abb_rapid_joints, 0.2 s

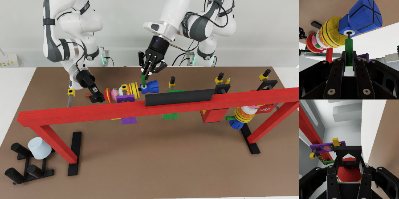R joints 5 -10 0 -153 143 119 -62, 558 -233 221, 80 60 3, -5 11 -99, 47. L joints -36 -6 -8 -125 15 168 -20, 520 -35 310, 61 -43 -66, 57 82 0, 15. Camera 1047 -42 876, -58 3 -81, 3 100 2
T_ROB_R: MoveAbsJ [4.8,-9.6,0.3,-152.7,143.3,118.9,-61.6], vmax, fine, tool0;
T_ROB_R: g_MoveTo 46.6;
T_ROB_L: MoveAbsJ [-35.6,-5.9,-8.3,-125.5,15.3,167.8,-19.5], vmax, fine, tool0;
T_ROB_L: g_MoveTo 15.3;

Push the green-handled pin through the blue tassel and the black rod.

T_ROB_R: MoveAbsJ [4.8,-9.6,0.2,-152.8,143.5,118.1,-61.7], vmax, fine, tool0;
T_ROB_R: g_MoveTo 6.7;
T_ROB_L: MoveAbsJ [-35.6,-5.2,-8.1,-126.5,14.8,168.5,-19.3], vmax, fine, tool0;
T_ROB_L: g_MoveTo 0.0;
